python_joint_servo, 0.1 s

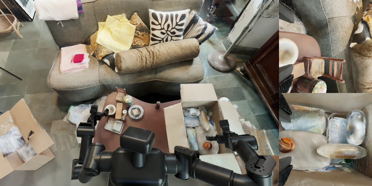R joints -32 -133 71 -123 -90 23 16, 209 -555 325, 30 5 -95, 16 -99 -1, 71. L joints 16 24 15 -123 20 50 -12, 461 349 215, 80 -11 -59, -16 -99 -3, 82. Camera -32 -10 1491, 45 2 -89, 3 -100 0
right.servo_j([-0.560, -2.314, 1.245, -2.144, -1.578, 0.394, 0.280])
right.gripper.move(0.071)
left.servo_j([0.271, 0.421, 0.262, -2.149, 0.352, 0.880, -0.211])
left.gripper.move(0.082)

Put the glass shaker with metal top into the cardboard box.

right.servo_j([-0.572, -2.341, 1.193, -2.209, -1.614, 0.415, 0.252])
right.gripper.move(0.060)
